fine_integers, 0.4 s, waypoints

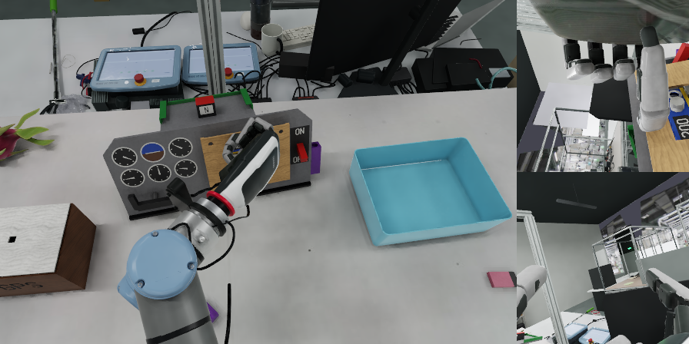R 729 -806 451, 70 59 40, 71 -65 -27, 102, tips 0 36 238, -2 162 228, -24 81 150, -42 83 144, -64 89 139. L 667 -52 217, 93 15 -34, 16 -99 0, 27, tips 6 91 230, 2 140 223, 18 91 151, 38 92 152, 53 88 140. Camera 216 -44 794, 53 -4 -85, -6 -100 1
72864,-80641,45100,-13501,-2726,-18522,10200,4,3635,23808,-170,16196,22815,-2364,8079,14960,-4232,8328,14416,-6425,8851,13906,66737,-5178,21741,-24858,-2060,-17498,2727,603,9112,23006,190,14011,22291,1850,9119,15133,3755,9191,15179,5269,8832,14049

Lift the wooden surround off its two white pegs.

72865,-80637,45105,-13500,-2727,-18522,10200,2,3634,23808,-170,16196,22815,-2364,8079,14960,-4231,8328,14416,-6425,8851,13906,65744,-5320,23188,-24874,-2031,-17481,0,600,9087,23015,190,14012,22292,1850,9120,15131,3755,9192,15179,5269,8832,14049
